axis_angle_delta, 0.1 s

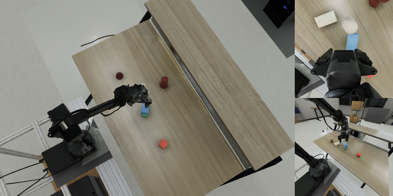R 266 24 111, 2 1 -100, 82 -57 2, 49. Camera 150 -235 1105, 15 25 -96, 87 -49 1

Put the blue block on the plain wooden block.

position: 1.6 -1.9 -1.8; rotation: 0.04 0.34 -0.94 5.1; gripper: 5.0
